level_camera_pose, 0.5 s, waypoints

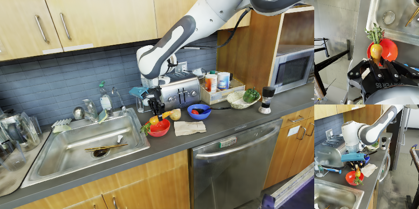R -39 391 674, 7 99 -12, -51 14 85, 30. Camera 493, -5 42 90, 99 12 0
R490598418507599488449514585030

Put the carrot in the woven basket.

R535591434507599488449514585000
